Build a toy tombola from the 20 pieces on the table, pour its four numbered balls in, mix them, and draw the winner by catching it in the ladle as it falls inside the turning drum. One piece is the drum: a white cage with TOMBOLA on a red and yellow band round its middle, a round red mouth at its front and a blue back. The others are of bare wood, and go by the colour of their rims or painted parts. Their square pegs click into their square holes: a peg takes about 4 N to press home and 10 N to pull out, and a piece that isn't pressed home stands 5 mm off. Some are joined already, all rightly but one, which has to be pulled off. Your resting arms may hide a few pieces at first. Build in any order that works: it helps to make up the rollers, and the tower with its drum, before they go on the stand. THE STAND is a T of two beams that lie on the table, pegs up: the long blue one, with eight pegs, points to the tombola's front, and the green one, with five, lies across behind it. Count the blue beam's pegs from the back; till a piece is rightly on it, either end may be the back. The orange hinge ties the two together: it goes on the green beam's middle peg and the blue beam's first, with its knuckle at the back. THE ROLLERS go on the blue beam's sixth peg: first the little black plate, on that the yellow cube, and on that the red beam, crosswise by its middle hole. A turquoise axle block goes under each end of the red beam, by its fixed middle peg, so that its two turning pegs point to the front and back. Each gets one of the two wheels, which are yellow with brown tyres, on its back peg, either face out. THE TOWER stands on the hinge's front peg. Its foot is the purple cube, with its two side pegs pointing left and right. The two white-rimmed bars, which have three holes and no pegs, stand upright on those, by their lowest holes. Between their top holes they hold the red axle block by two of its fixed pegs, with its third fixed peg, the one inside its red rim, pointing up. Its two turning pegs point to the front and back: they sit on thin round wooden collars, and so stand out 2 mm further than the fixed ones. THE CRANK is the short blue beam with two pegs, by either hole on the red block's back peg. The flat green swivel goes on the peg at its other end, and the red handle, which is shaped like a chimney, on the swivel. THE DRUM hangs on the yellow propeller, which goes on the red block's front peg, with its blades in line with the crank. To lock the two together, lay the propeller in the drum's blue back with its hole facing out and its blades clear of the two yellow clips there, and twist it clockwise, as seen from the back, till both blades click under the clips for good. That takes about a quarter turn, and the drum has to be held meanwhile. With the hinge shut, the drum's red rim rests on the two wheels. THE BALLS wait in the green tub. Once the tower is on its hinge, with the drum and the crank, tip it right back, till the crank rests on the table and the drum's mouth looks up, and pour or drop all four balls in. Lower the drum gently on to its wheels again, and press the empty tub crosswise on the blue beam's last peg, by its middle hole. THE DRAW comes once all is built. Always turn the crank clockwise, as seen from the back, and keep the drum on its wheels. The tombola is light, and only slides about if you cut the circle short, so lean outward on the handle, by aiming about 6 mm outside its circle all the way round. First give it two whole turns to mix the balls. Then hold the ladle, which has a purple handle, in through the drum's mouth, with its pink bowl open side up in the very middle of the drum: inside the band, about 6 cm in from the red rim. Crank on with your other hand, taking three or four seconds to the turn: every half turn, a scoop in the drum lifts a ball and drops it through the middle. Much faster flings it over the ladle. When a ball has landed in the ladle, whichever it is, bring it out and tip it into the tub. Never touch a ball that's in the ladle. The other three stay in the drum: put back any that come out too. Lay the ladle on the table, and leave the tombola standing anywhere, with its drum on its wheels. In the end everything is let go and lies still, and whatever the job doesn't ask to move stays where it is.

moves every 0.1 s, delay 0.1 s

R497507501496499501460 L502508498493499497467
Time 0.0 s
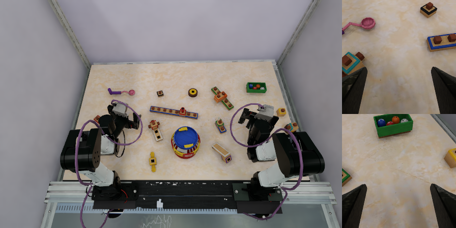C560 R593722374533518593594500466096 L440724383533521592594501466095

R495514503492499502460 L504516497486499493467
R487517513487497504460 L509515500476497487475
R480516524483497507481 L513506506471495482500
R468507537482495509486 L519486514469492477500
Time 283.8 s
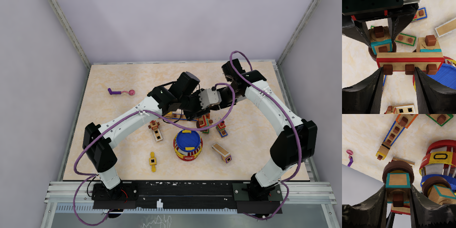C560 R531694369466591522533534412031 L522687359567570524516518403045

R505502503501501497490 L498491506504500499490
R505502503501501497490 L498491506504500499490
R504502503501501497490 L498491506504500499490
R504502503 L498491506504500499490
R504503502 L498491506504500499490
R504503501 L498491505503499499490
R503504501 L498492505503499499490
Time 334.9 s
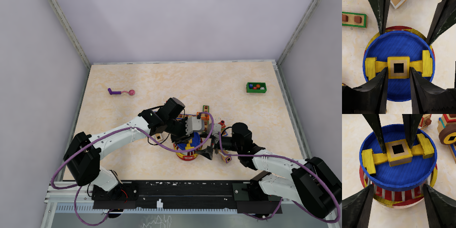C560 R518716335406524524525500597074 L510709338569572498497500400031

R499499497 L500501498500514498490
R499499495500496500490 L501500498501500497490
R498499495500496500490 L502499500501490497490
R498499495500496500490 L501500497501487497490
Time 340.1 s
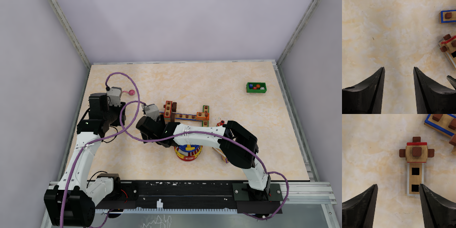C560 R466723353464569563591512539063 L434702363512569572598501482042

R523522511503502486500 L497487505506499499500
R523522511503502486500 L498487505506499499500
R523522511503502486500 L498488505505499499500
R523523511503502486500 L498488505505499499500
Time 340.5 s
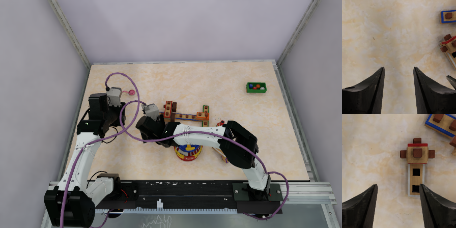C560 R466723353464569563592512538063 L434702363512568572599501483042

R522521510502501487500 L498489504505499499500
R519517506501500489500 L499491504504500499500
R515511502501499492500 L501493503
R509506498500499495500 L502496502
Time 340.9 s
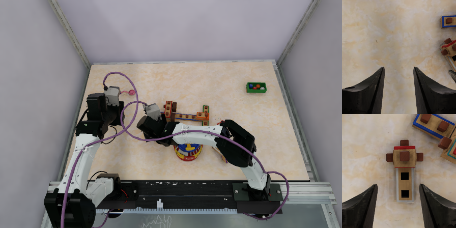C560 R470727356471569566593504536063 L433700364511565575599501484042

R506506496499499496500 L502498501
R504504496 L502498501
R502503497 L502498501
R500502498 L502498501
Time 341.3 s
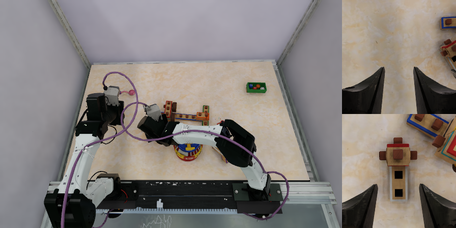C560 R472728356474571566593500537063 L433699364512565575599501484042

L501498501
L500498501
L500498501
hold
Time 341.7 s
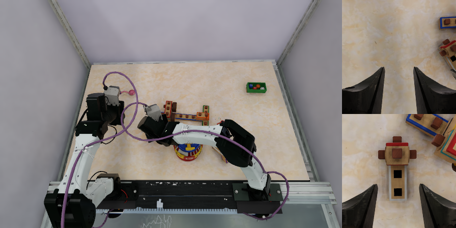C560 R472728356474571566593500537063 L433699364512565575599500483042

hold
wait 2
R496504502500499502500
R493507505501499503500
R491517509
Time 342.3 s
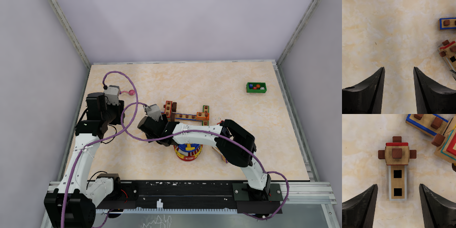C560 R472729356474571566593500537063 L433699364512564575599500483042

R488524513501499503500
R491522512500499502500
R494516510
R494504506500498502482
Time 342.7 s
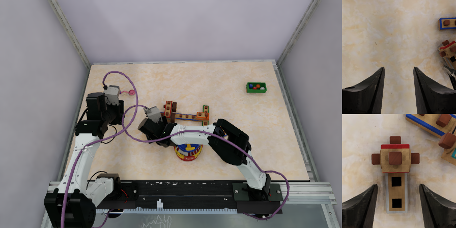C560 R472737358476572565593498536063 L433699364512564575599500483042

R493498503501498503482
R494498502500498502481
R493498501500498502492
R493498501500498502495
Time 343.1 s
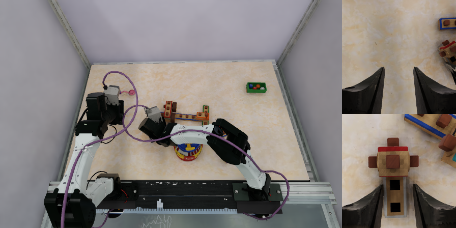C560 R472738359476572565593498536039 L433699364512564575599500483042

R493497501500498503500
R493497502501498503500
R494497502
R496498502501499502479
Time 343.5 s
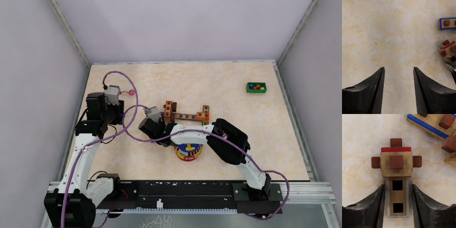C560 R471737359474571565593500537039 L433699364512564575599500483042

R499499501500500501479
R500499501500500500485
R501500500500501500487
R501500500500501500487
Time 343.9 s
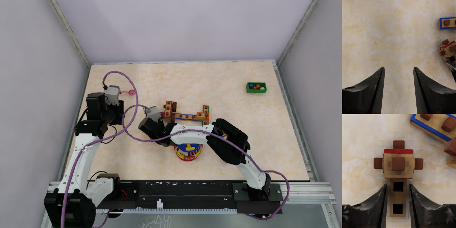C560 R470737359473571565592500538031 L433699364512565575599500483042

R501500500500501500487
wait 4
R502498499499500499490
R504498498499500498490
R506490496498500496490
R509482495497499494490
R514461496496499493490
R517441499496500494490
R524422508498500498490
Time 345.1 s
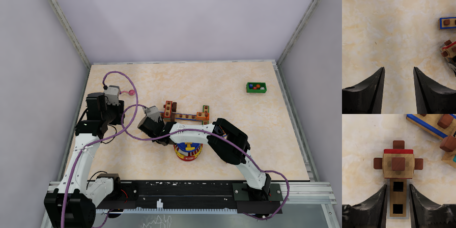C560 R472736358477574563592496538031 L433699364512565575599500483042

R530406516500501502490
R542406524501502505490
R549412528502503505490
R559431527502503504490
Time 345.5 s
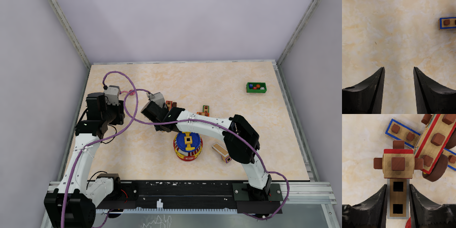C560 R480716365479575563594497534031 L433699364512565575599500483042

R566446524501503503490
R571459518501502502490
R576469512501502501490
R577477506501502501490
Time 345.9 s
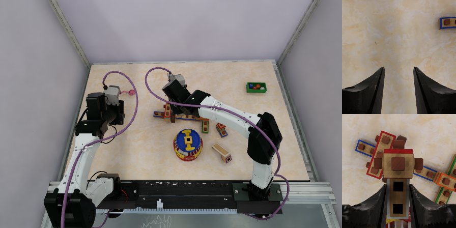C560 R501702376482574565597500526031 L433699364512565575599500483042

R575480503502502502490
R573484499503502503490
R570485497505502504490
R568490494506502504490
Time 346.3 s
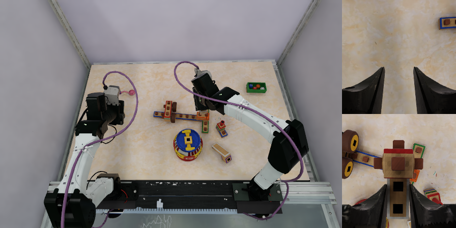C560 R528701377489575565598499517031 L433699364512565575599500483042

R565493491507502504490
R562500489508502503490
R559506487509502503490
R553514487511502503490
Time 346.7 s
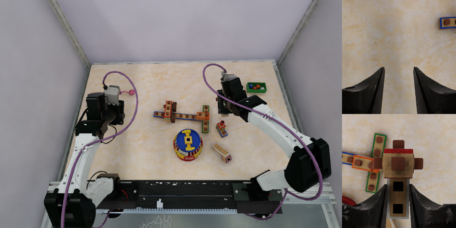C560 R552704373495575566600500508031 L433699364512565575599500483042

R548520489513502503490
R537529492514502502490
R529535495514501502490
R519538497512500502490
